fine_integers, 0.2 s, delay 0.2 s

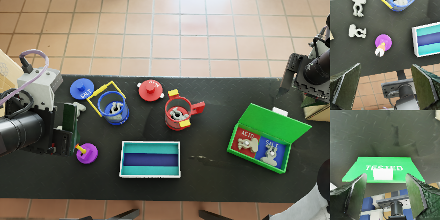R 365 -322 157, 15 -5 -99, -38 -92 -1, 66. L 232 270 238, 51 -10 -85, -20 -98 -1, 83. Camera 102 30 702, 38 1 -93, 1 -100 0
36502,-32198,15699,30517,-6103,2454,6550,23193,27042,23839,29604,-3085,8343,8337

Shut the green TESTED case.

35991,-31451,14602,30934,-6376,665,6550,23189,27042,23834,29605,-3085,8340,8330
